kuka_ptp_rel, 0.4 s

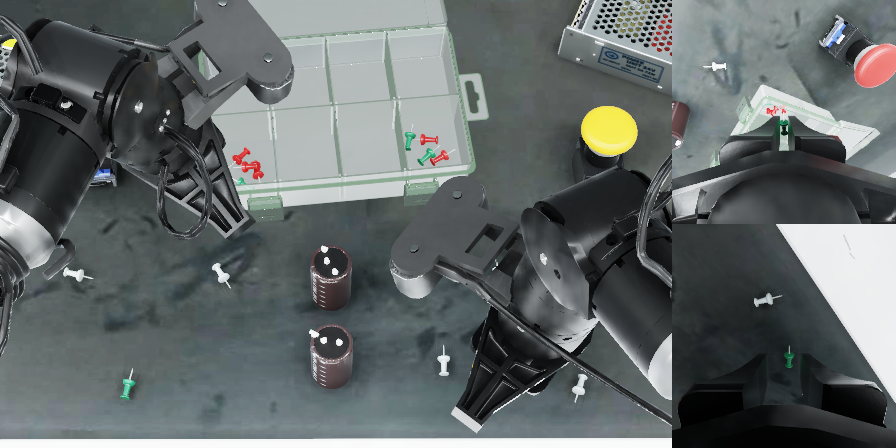R joints 27 107 -85 0 67 -26, 351 -129 34, 12 5 -99, -79 62 -7, 25. L joints -23 123 -119 0 67 31, 480 93 89, 39 -16 -91, 76 61 22, 7. Camera 0 1 853, 48 -1 -88, -1 -100 0

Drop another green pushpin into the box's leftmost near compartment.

R: PTP_REL {A1 0.16, A2 3.26, A3 -0.25, A4 0.13, A5 -0.14, A6 -0.14}
R: GRIP(26.1)
L: PTP_REL {A1 -0.69, A2 7.45, A3 -7.13, A4 -0.28, A5 0.11, A6 0.29}
L: GRIP(19.4)
